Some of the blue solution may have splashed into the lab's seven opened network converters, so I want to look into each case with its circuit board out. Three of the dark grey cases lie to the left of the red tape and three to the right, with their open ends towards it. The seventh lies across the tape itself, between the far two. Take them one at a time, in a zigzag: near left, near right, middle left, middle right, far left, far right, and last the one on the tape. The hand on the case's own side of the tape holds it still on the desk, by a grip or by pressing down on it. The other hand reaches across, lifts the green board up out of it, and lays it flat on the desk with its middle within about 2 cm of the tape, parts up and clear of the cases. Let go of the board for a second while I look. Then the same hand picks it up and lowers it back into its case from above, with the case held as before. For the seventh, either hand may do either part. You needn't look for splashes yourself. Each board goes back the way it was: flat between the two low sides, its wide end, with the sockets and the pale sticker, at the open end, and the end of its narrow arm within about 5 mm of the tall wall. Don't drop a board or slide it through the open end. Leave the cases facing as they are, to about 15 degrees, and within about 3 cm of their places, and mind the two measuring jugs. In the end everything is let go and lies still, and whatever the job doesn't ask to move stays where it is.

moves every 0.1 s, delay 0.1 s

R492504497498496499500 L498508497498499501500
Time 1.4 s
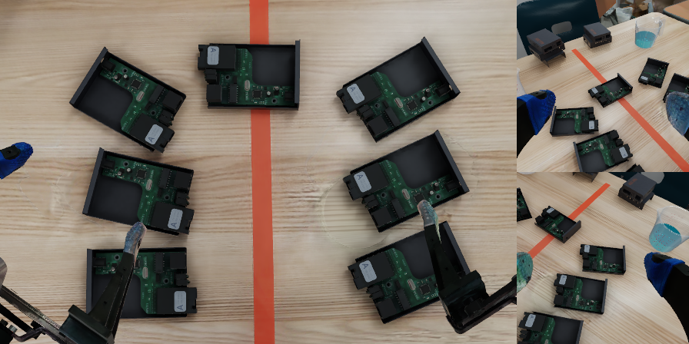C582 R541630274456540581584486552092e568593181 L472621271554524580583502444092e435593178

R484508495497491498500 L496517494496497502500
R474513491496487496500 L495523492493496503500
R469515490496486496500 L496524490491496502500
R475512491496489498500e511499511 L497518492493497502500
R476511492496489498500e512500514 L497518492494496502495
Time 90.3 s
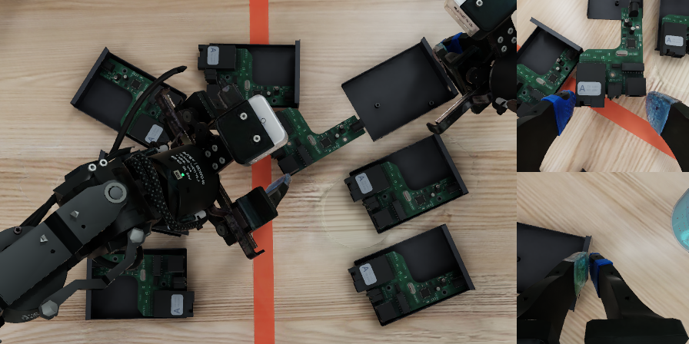C582 R545670310458576549576499565000e565597242 L503667284559572536552501414058e437606231

L485506489
L484508489
L485508491
L489507492
L493505494
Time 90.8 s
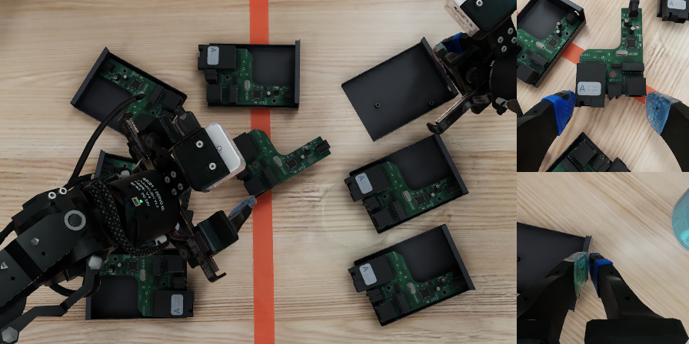C582 R545670310458576549576499565000e565597242 L496669280560571537552501414058e432604227

L496506496
L498507497
L498509497
L501509495
L501509495
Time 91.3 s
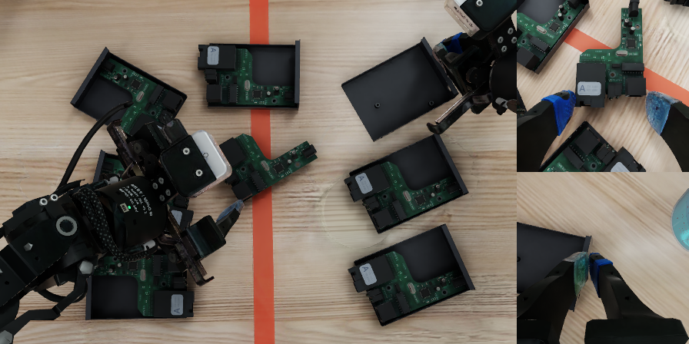C582 R545670310458576549576500565000e565597242 L493672279560571537552501415058e432604226

L501507496
L501504497499500500516
L502501497500500500516
L502500497500500500512
L501501497
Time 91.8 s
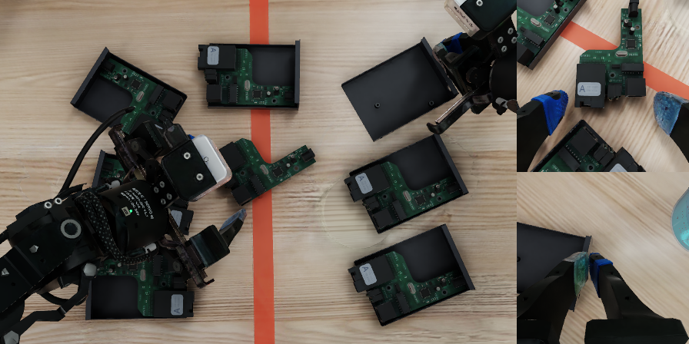C582 R545670310458576549576500565000e565597242 L493674279559571537552501415072e433605226

L501501498
hold
hold
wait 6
L500500500500500500469
L500500500500500500469
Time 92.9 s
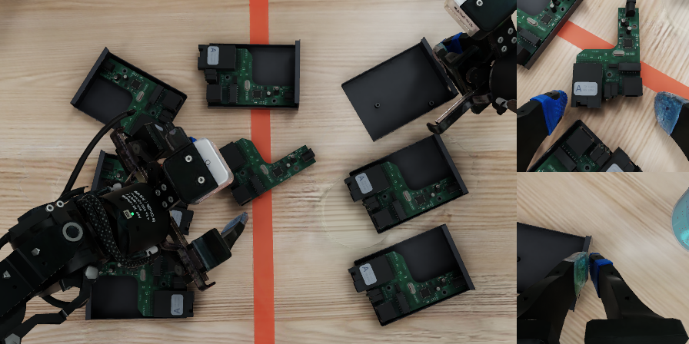C582 R545670310458576549576500565000e565597242 L493674278560571537552501415067e433605226

L500500500500500500480
L500500500500500500484
L501492502500500500484
L502484505501500500484
L514476512
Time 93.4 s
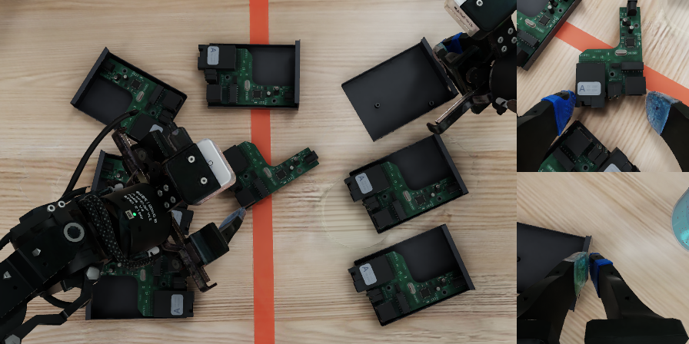C582 R545670310458576549576500565000e565597242 L494673278560572536551501414058e433605227

L525474518
L535478523
L537485524502501498490
L528493521
L527496520501501500490
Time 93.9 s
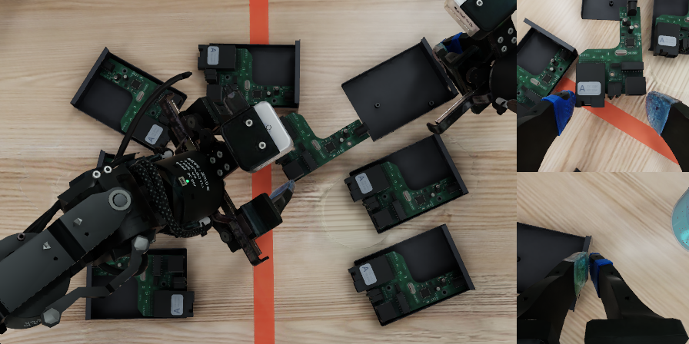C582 R545670310458576549576500565000e565597242 L506666284560571536551501414058e439607232

L529499519
L530498518
L524501516501501501490
L517503513
L513504510
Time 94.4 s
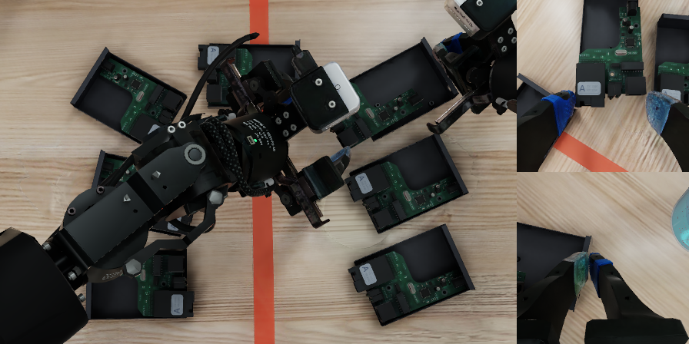C582 R545670310458576549576500565000e565597242 L519666292560572536550501413058e451608239

L511502509
L510501508501500499490
L505499506
L502502505
L502504505
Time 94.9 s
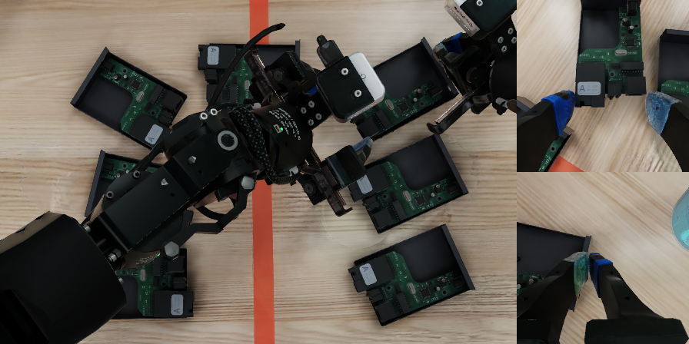C582 R545670310458576549576500565000e565597242 L524668294560571536550501413058e458608241

L504505505
L504504504
L503504504
L502502504
L501499504
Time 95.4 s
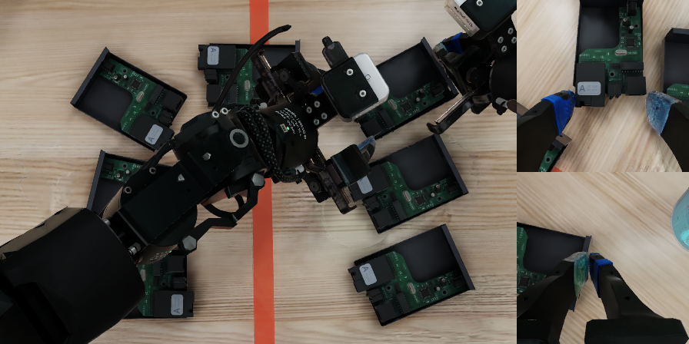C582 R545670310458576549576500565000e565597242 L525671295560571536550501413058e461607242

L500497503
L500497503
L500498503
L500498502
L500498502
hold
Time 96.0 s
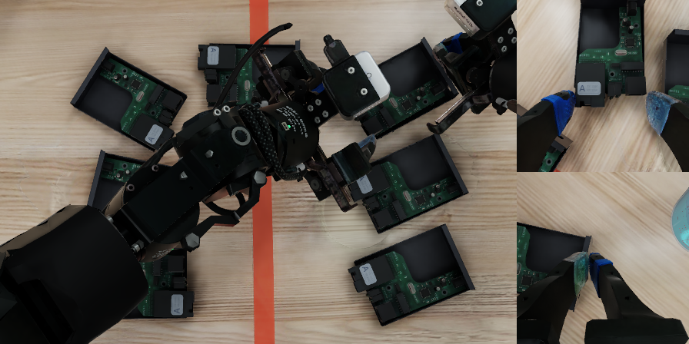C582 R545670310458576549576500565000e565597242 L525671295560571536550501413058e462607243

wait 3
L500501501500503500490
L501503501499505499490
L500506503499503500490
L501506502
L503506501
L503507501
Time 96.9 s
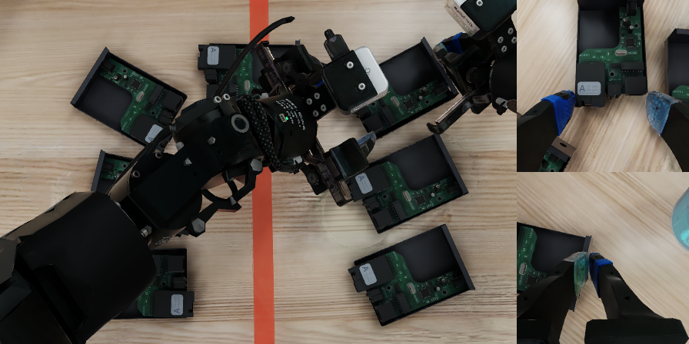C582 R545670310458576549576500565000e565597242 L526672296563571533546500411058e464606244

L502505501
L501503500
hold
hold
hold
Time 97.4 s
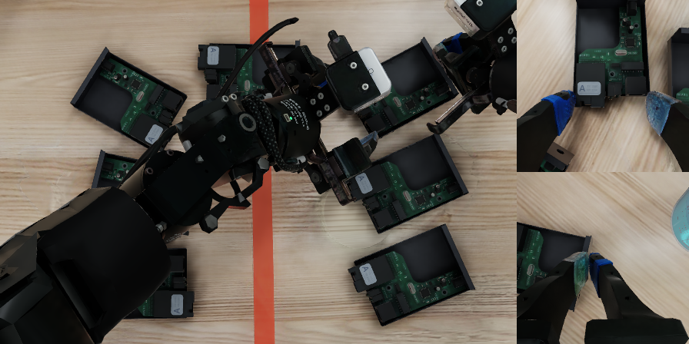C582 R545670310458576549576500565000e565597242 L527674297563571533546500411058e467605245

hold
L500500500500501500515
L500500500500500500515
L499500500500500501512
hold
R497493507500502500500 L496493498
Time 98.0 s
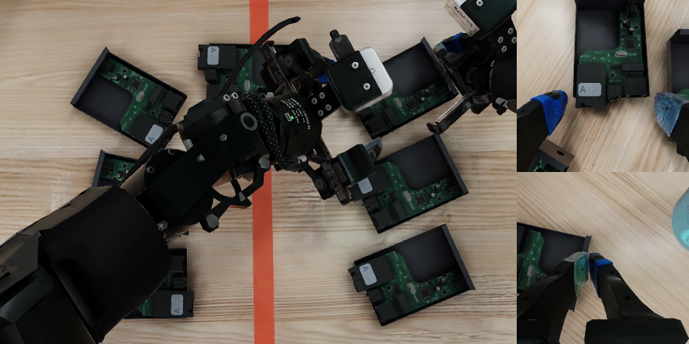C582 R545670310458576549576500565000e566597242 L527673297563571532545500411072e466605245

R494486513501503500500 L492486497
R488477514503509501500 L486478499500502502500
R484469515505516502500 L482476498499505503500
R471470512507517505514 L476479501499507504500
R460474510508516505507 L472484503500507504500
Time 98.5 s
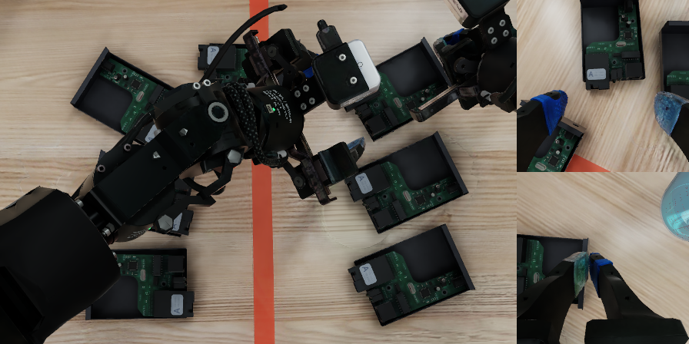C582 R544667311471580553586498551001e568599238 L521666295561574528540501409072e456605244

R458481505507516505506 L468489507500506505500
R457482505507516505500 L467493506500506506500
R460484506507517504506 L467496504500506506500
R461485506507517503506 L466497501500507505500
R461487505507517504508 L466500499500507505500
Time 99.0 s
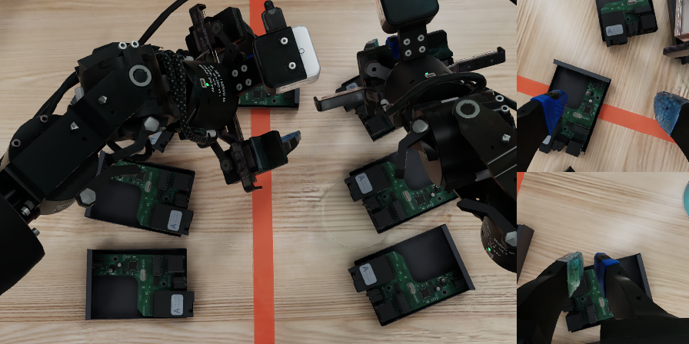C582 R528664310489576564598496522010e562605234 L506663296557580520529503404072e446601246

R464489506507517503505 L466501498500506506500
R477490507506510503500 L480500499500504504500
R482493509505507502500 L484503499500503502500e491492503
R488496509505508501500 L484506498499503501500e492493502
R480495510505507502500e472504500 L477509498499502504500
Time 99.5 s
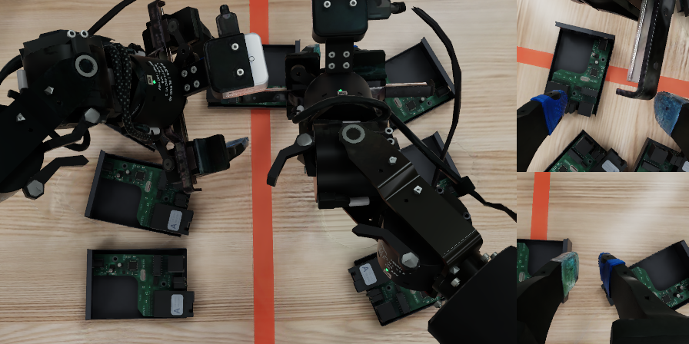C582 R516664309501573568600497501016e550609234 L495663295554583515520504402072e440598246

R486493510505505501500e478503499 L482506499500500503500
R495497508503504502500 L493504502
R499497509504502502500 L498505506499501500500
R501496509504501501500 L500506507
R498496508503500502500 L501504508
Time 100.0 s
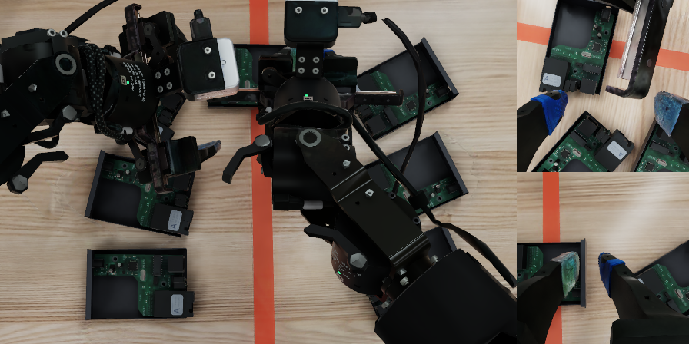C582 R512667309505572569600497495016e542610233 L490666296553584513519503402072e440597247

R496496509503500502500 L500505506499501501500
R497496509504500502500 L500505506
R497494509504500502500 L500504506
R498492510504501502500 L499502504
R497491510504501502500
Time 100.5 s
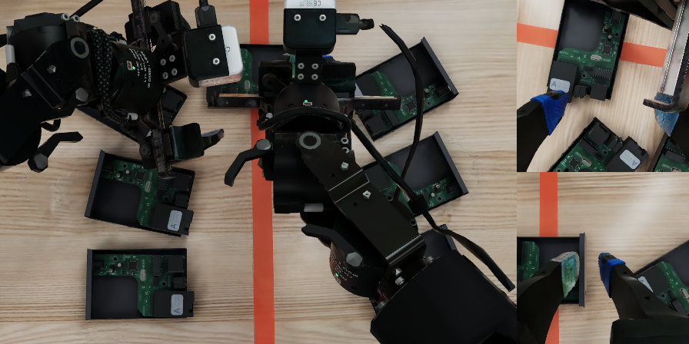C582 R512669308505573568600497496016e541611233 L490669299552584512518503402072e444596250

R497490510504501502500
R497489510504501502500
R498489511504501502500
R498492508503500502500
R499494505
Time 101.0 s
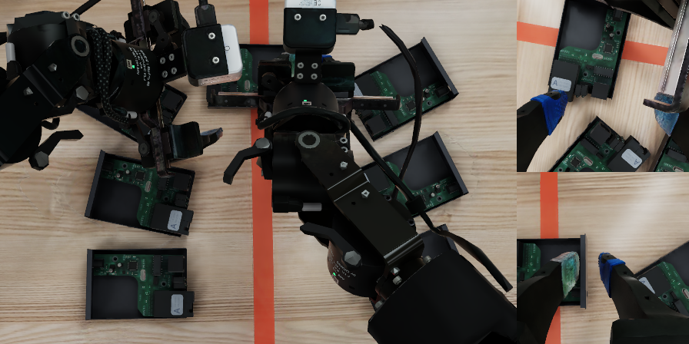C582 R512669309505572569600498495016e540611233 L490669299552585512518503402072e444596251

R500497503
R500498502
hold
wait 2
R499504502
R498509503
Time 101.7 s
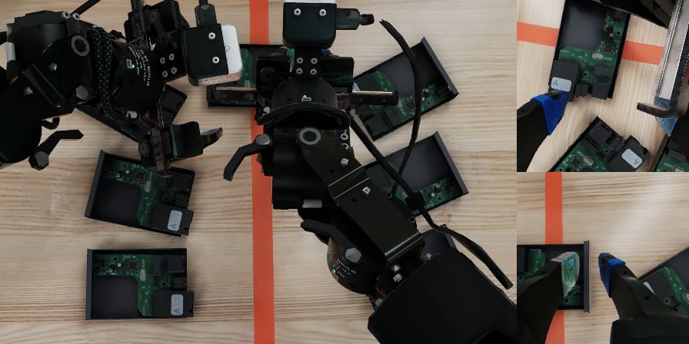C582 R511668310503571570600499496016e540610233 L490669299552585512518503402072e444596251

R499512501
R500513498
R501508499500500500484
R500504499500499500484
R499502499499499500494
